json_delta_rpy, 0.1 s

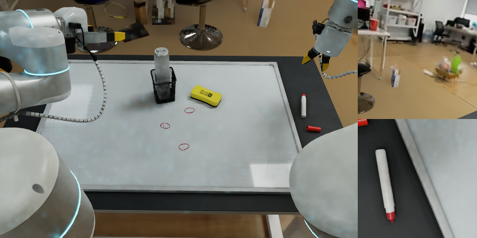R 842 -451 152, 0 11 -99, 42 90 10, 48. L 928 235 252, 70 -63 -33, -62 -77 15, 134. Camera 59 30 833, 64 -2 -77, -3 -100 0

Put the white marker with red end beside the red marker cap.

{"right": {"position": {"x": -1.8, "y": -4.0, "z": -1.9}, "rotation": {"roll": -1.4, "pitch": -0.3, "yaw": 1.6}, "grip": 0.35}}
